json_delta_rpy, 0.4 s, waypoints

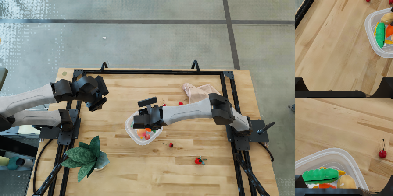R 32 9 62, 54 15 -83, 31 -95 3, 52. L 90 280 140, 23 -45 -86, -89 -45 0, 45. Camera -279 6 1035, 42 2 -91, 3 -100 -1

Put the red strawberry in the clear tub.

{"right": {"position": {"x": 0.6, "y": 6.1, "z": 10.5}, "rotation": {"roll": 1.7, "pitch": -0.5, "yaw": -0.2}, "grip": 0.69}, "left": {"position": {"x": -0.6, "y": -0.7, "z": 0.5}, "rotation": {"roll": 0.0, "pitch": 0.6, "yaw": -0.1}, "grip": 0.60}}
